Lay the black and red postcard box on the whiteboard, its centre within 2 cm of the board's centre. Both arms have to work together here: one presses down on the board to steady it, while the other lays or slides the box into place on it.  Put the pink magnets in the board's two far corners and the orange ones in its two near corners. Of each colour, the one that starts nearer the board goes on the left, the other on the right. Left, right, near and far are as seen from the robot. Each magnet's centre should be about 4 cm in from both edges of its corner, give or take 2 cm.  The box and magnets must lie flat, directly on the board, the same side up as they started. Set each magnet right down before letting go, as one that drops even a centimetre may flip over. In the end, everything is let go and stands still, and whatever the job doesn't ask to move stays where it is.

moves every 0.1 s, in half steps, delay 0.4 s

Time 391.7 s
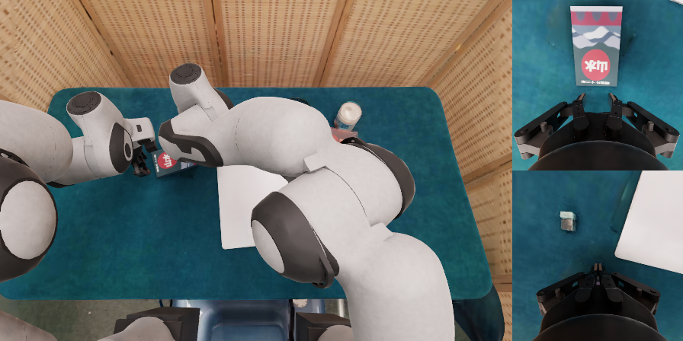C568 R462708354497600499535500406001e526588271 L414709336502600501536500407047e426561259

R489512501 L508514510
R491508502 L506510508
R495506503 L502508507
R497504503 L500504506
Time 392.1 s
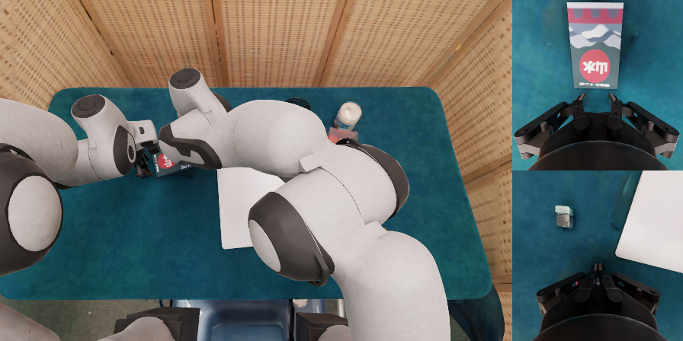C568 R460711353497600499535500406001e525590272 L415711336502600500535500406047e426563261

L500502506
L500502506
L500502506
L501502504
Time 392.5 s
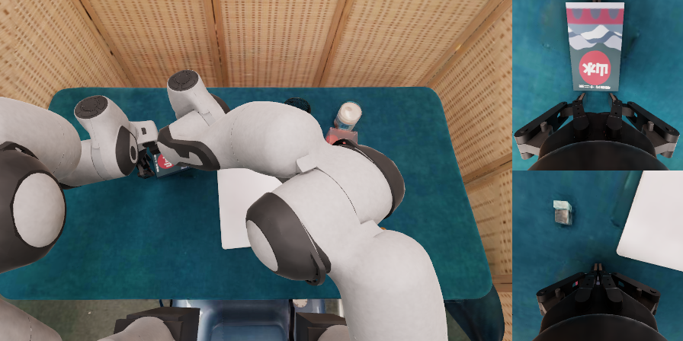C568 R459712353497600499535500406001e524591272 L416712337502600500535500406047e426564262

L501504504
L501504502
L501504502
hold
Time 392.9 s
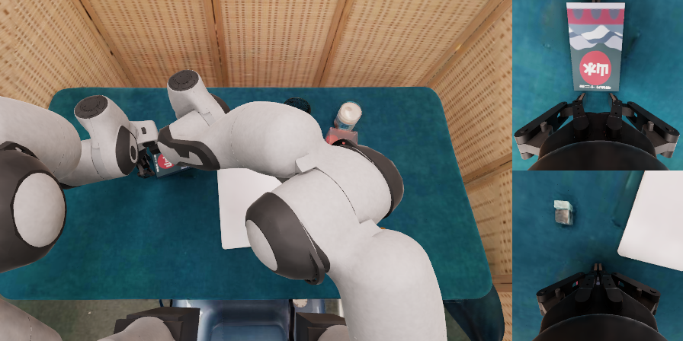C568 R459712354497600499535500406001e524591272 L416712337502600501535500406047e426564262

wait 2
R493498496 L507500504
R486498492 L515500506
R480498490497500505499 L521500508
R478498490494500513499 L527500509
R478498490490500520499 L527500507
R473496486488500528499 L532500511
R465492482484498535499 L536496512
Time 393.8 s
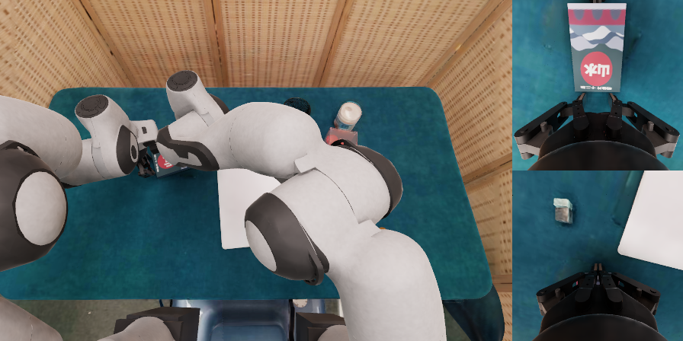C568 R458712353497600499535500406001e524591272 L416713338502600501535500406047e427564263

R460488479486498538499 L540494513
R459484477487498532499 L540488513
R457478474491498525499 L539482510
R459462466493498519499 L540470505498504501500
